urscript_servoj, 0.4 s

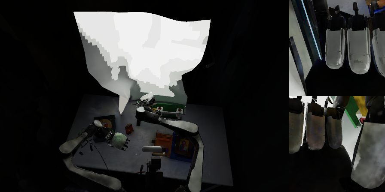R joints 0 -107 84 -65 -77 -8, 522 -18 211, 2 14 -99, -99 14 0, 28, tips 44 99 69, 47 45 75, 26 76 7, 41 75 -7, 54 72 -21. L joints 36 -49 73 103 -79 17, 299 210 98, -48 20 -85, -32 -95 -5, 33, tips 46 -99 68, 45 -41 71, 25 -71 7, 30 -78 -17, 50 -69 -22. Camera -93 22 1288, 56 0 -83, -2 -100 -2
servoj([0.0063, -1.8628, 1.4576, -1.1279, -1.3361, -0.1361]) # right
rq_move(181) # right
set_thumb([0.044, 0.099, 0.069]) # right
set_index([0.047, 0.045, 0.075]) # right
set_middle([0.026, 0.076, 0.007]) # right
set_ring([0.041, 0.075, -0.007]) # right
set_little([0.054, 0.072, -0.021]) # right
servoj([0.6288, -0.8535, 1.2709, 1.7924, -1.3784, 0.2933]) # left
rq_move(167) # left
set_thumb([0.046, -0.099, 0.068]) # left
set_index([0.045, -0.041, 0.071]) # left
set_middle([0.025, -0.071, 0.007]) # left
set_ring([0.030, -0.078, -0.017]) # left
set_little([0.050, -0.069, -0.022]) # left

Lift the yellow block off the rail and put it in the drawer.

servoj([-0.0082, -1.8712, 1.4702, -1.1337, -1.3352, -0.1255]) # right
rq_move(255) # right
set_thumb([0.044, 0.095, 0.068]) # right
set_index([0.047, 0.049, 0.074]) # right
rq_move(156) # left
set_thumb([0.046, -0.098, 0.067]) # left
set_ring([0.030, -0.078, -0.018]) # left
